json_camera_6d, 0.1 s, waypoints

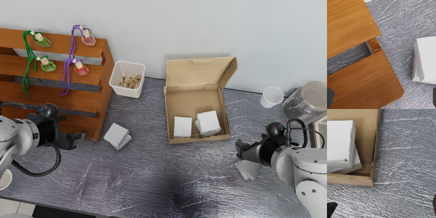R 256 88 685, -12 -16 98, 99 -14 10, 82. L -269 49 698, 28 -6 96, 83 52 -21, 82. Camera 815, 0 -41 -91
{"right": {"position": [0.256, 0.088, 0.685], "rotation": [-0.119, -0.978, -0.171, 0.986, -0.137, 0.097], "gripper": 0.082}, "left": {"position": [-0.269, 0.049, 0.698], "rotation": [0.483, -0.853, -0.197, 0.828, 0.518, -0.213], "gripper": 0.082}}

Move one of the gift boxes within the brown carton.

{"right": {"position": [0.202, 0.058, 0.711], "rotation": [-0.136, -0.991, -0.009, 0.989, -0.137, 0.064], "gripper": 0.082}, "left": {"position": [-0.198, 0.073, 0.711], "rotation": [0.520, -0.854, -0.001, 0.831, 0.506, -0.229], "gripper": 0.082}}
